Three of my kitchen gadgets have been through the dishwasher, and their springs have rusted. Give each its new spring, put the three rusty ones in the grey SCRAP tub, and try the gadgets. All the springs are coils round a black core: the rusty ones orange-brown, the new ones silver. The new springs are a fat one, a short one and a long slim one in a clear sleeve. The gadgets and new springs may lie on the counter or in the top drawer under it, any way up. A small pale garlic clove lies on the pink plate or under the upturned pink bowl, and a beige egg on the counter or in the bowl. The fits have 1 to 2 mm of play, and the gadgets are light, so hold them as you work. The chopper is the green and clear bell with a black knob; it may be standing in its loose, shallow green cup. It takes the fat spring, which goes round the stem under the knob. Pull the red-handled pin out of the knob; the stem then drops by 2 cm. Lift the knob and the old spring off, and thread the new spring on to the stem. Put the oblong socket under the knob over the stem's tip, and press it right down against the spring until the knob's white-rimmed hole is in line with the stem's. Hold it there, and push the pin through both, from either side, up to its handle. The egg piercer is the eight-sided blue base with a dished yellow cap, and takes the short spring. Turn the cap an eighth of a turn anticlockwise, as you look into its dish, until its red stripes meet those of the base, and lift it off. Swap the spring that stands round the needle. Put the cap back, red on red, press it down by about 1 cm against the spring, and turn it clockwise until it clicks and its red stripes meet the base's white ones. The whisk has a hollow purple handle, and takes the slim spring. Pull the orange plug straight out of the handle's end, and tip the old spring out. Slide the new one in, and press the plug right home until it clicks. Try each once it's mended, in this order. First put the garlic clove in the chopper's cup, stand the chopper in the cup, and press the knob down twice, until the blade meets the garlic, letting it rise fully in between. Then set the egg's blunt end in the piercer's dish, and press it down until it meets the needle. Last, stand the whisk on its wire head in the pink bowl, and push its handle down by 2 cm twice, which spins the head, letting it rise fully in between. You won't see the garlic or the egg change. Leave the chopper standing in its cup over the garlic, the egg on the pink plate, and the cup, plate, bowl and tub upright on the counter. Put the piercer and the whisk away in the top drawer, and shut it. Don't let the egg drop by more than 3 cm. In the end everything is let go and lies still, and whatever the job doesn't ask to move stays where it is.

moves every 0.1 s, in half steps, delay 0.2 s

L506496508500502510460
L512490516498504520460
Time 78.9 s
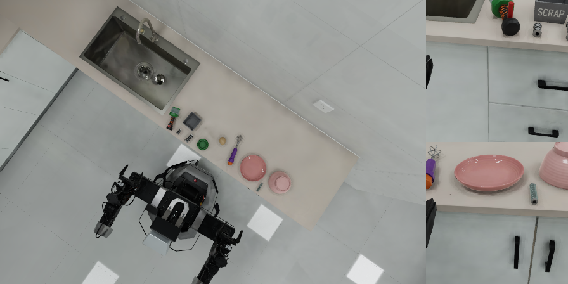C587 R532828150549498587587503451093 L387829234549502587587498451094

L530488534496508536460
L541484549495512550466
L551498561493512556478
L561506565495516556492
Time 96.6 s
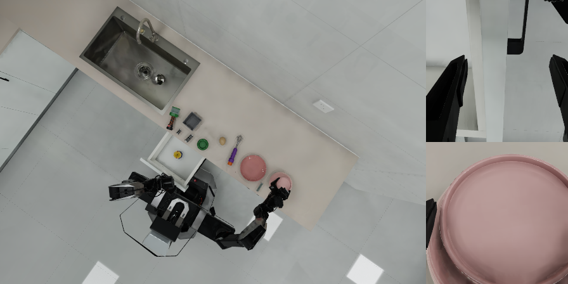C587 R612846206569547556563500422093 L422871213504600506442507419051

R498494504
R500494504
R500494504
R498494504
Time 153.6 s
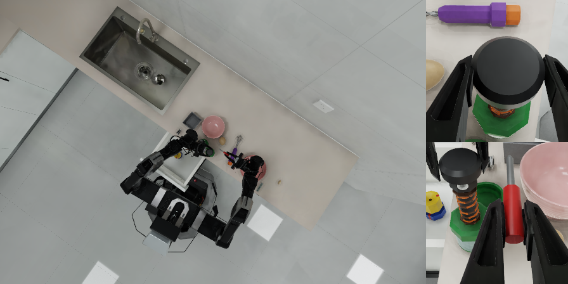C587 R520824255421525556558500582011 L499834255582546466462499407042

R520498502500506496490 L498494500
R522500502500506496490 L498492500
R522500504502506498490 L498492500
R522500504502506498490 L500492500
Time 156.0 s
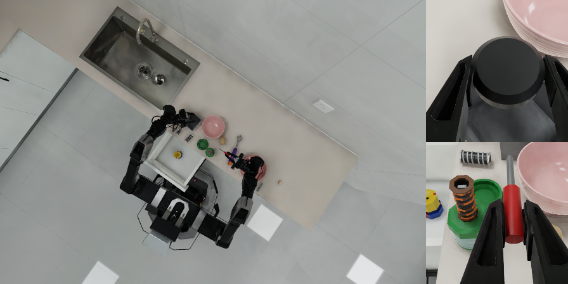C587 R520825255422526557559501581011 L473844313587547516518500402042

R508500502 L423538573500476498490
R508500502 L435556557500480498490
R506500500 L466574528498490498490
R506502500 L488580508
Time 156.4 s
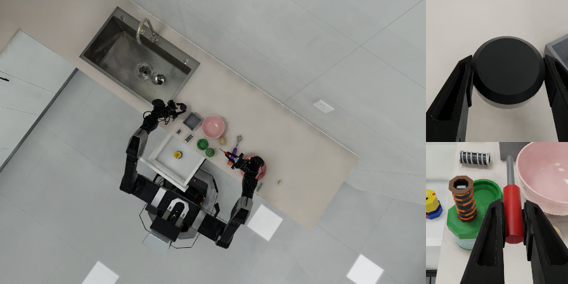C587 R520825255422526557559500580011 L457850330583545533536501407042

R506502500 L498560500
R506502500 L500538498
R506502500 L500514498
R506502500 L500504500
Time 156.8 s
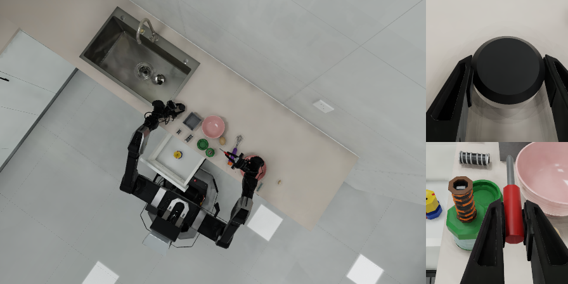C587 R520825255422526557559500580011 L454865332582546534539499408042

R506500500 L502498500502500500524
R504500500 L502498498500500500524
R504502500 L500498498500500500520
R504500500 L502496498
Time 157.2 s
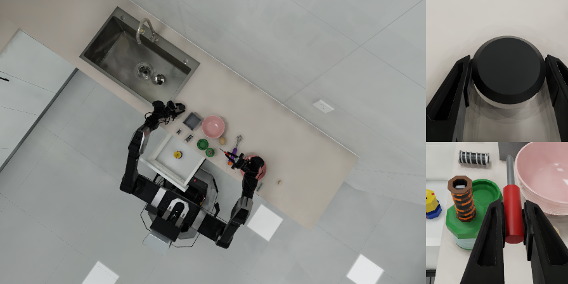C587 R521825255423526557560500580011 L454866333582546535540500408053

R504502500 L502496498
R504500500 L502494498
R504500500 L502494498
R504500500 L502494498
R504500500 L502494498
R504500500 L502496498
R504500500 L502496498
R504500500
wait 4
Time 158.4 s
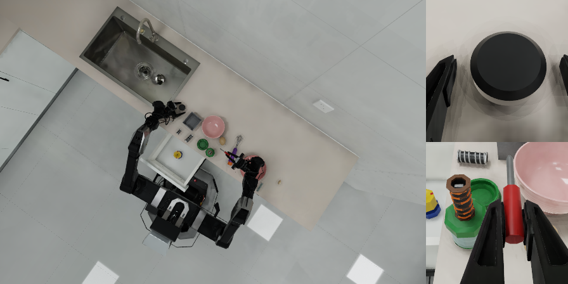C587 R521825255423526558560500580011 L454866332581546535540500408064

L496490498
L488482496
L474464490
L462450488
L476442476500502500485
L498440462500506502485
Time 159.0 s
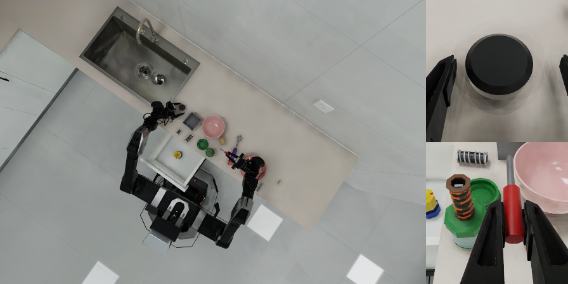C587 R521825255423526558560500580011 L452862330582546535539500408064

L539444436498512504492
L567444421498516504500
L583442411498520504500
L581444413498520504500
